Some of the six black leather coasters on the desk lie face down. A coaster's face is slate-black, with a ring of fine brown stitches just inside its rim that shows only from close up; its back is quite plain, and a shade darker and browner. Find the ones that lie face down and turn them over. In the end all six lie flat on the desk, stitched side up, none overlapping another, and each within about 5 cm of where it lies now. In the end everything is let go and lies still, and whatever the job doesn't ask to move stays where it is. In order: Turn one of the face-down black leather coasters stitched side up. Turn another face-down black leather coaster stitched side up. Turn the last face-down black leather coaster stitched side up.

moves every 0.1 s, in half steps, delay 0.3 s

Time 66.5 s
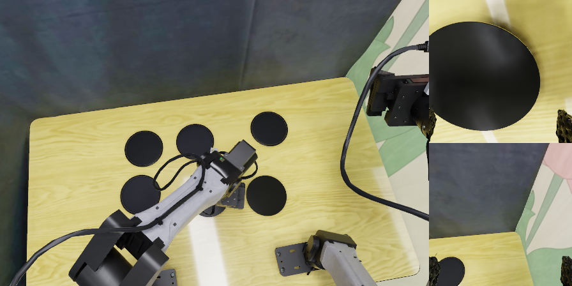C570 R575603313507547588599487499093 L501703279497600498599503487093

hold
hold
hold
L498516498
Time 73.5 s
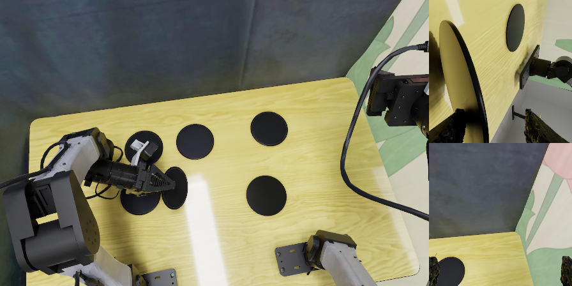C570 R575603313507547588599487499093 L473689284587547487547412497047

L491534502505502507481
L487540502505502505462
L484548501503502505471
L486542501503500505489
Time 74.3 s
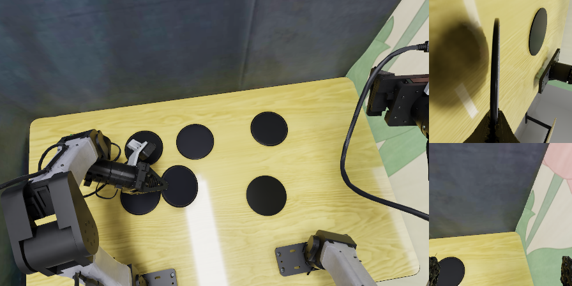C570 R575603313507547588599487499093 L469694285582556489556417494003

L581482493503500507498
L582496495501498506498
L584502506503494507498
L585502516503492505498
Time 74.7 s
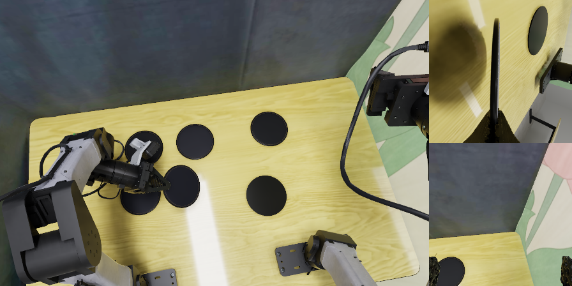C570 R575603313507547588599487499093 L473691284580559488559419492003

L580500517505492505498
L568510519506492501498
L552524518507490497498
L533534518505492497498
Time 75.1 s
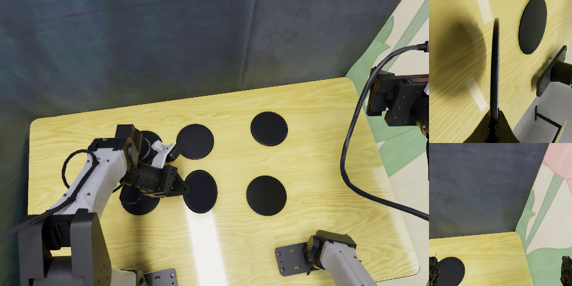C570 R575603313507547588599487499093 L486690281575564485564423492003

L523532519507494495498
L521528520509498494524
L522532514509500496524
L512542512507500495531
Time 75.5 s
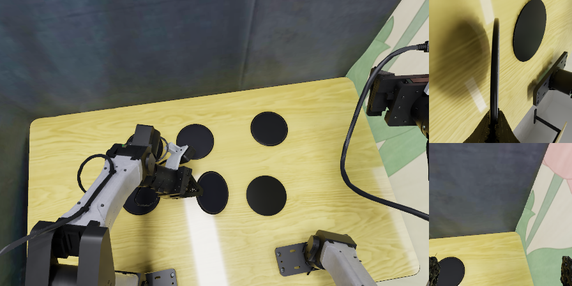C570 R575603313507547588599487499093 L493691281574566486566425495003

L500550512507502495515
L488556512505500495510
L479558512505502495500
L473552513509502496500
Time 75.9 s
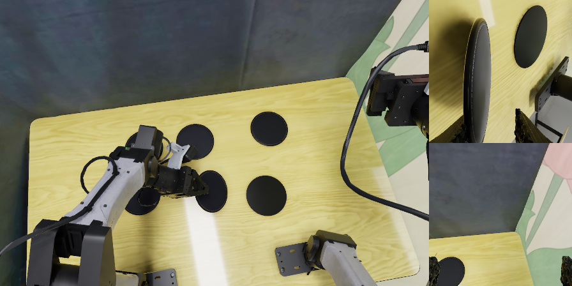C570 R575603313507547588599487499093 L494694282575566488565425494036

L471548515511504494500
L463538513511506496500
L453532512511508496500
L451508511509508496500
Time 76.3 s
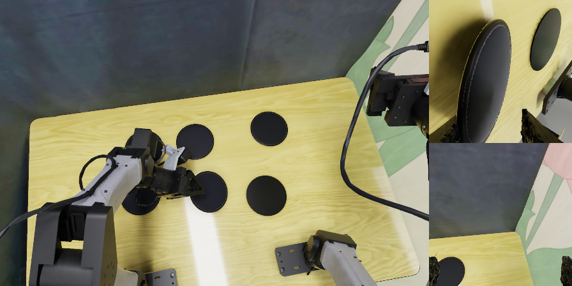C570 R575603313507547588599487499093 L490699283575565488566425498041

L451486509507508497500
L464462506507510497500
L474448495502510498500
L488462490500508498500
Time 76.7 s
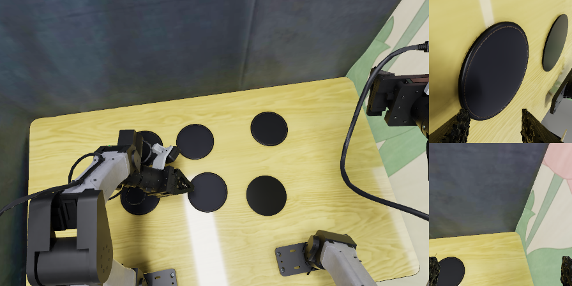C570 R575603313507547588599487499093 L482701285576565491565424496041

L496476491502508498500
L499494494502506498500
hold
L499502504504504499500
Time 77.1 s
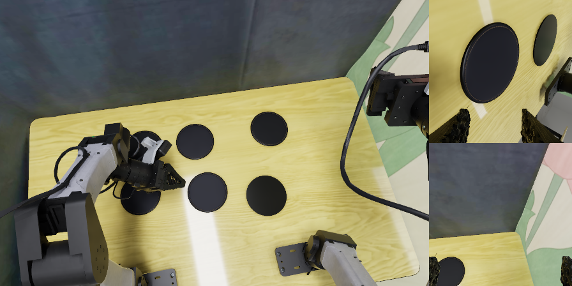C570 R575603313507547588599487499093 L478694286576564490564423495041

L499504506506504499500
L499504506
L499504504
L499504504
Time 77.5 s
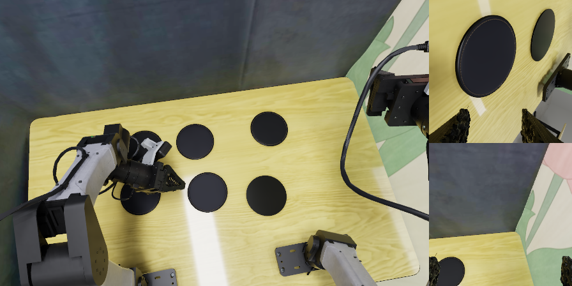C570 R575603313507547588599487499093 L478693285576564489564423494041

L499504504
L499504504
L499504504
L500504502
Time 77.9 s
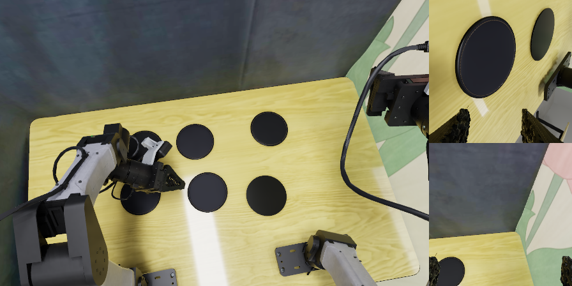C570 R575603313507547588599487499093 L478693285576564489563423492041

L526492501504502513500
L553480498506506523500
L551478497508506522500
L559470499510504524500
L560472503509500526500
L550478505508498524500
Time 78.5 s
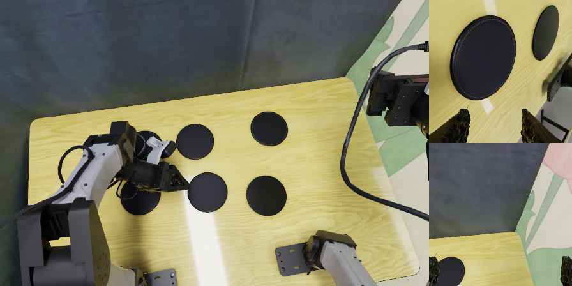C570 R575603313507547588599487499093 L482692284572568486567427488041

L564474508512498525507
L565472510511496527507
L556476515512494523500
L567472512514496521514
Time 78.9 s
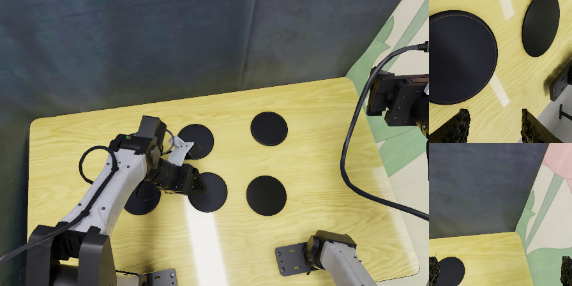C570 R575603313507547588599487499093 L492689282563576483574435482043

L569474513516496523514
L563474514516496521507
L573476510514498523513
L572488509512494525513
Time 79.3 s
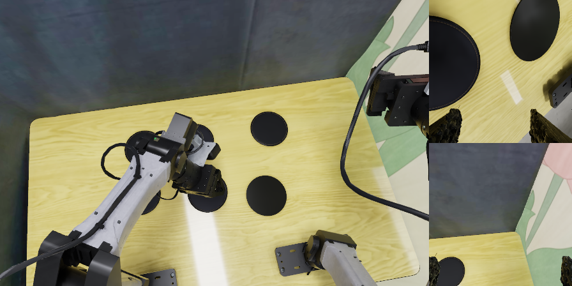C570 R575603313507547588599487499093 L502687281553583483580445478057

L572496509509494526508
L573504499509496530514
L572506497508496534513
L559506499506496532507
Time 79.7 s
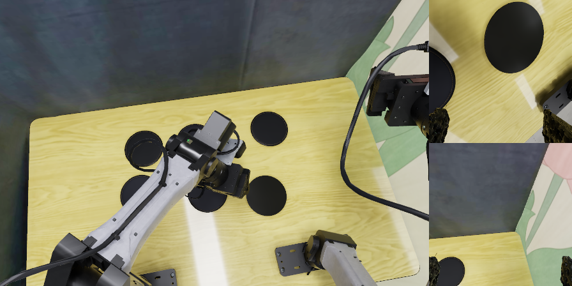C570 R575603313507547588599487499093 L515682282544589488584455469073

L558512497508496534508
L556518496509496538508
L558528495512500543500
L557536490514502545500
